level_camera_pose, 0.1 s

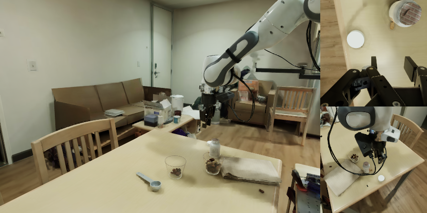R 243 331 948, -2 100 3, -62 1 -78, 46. Camera 471, 0 24 97, 100 0 0
R561583487498600503438501422046

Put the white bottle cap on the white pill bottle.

R562586493501600500425501434066
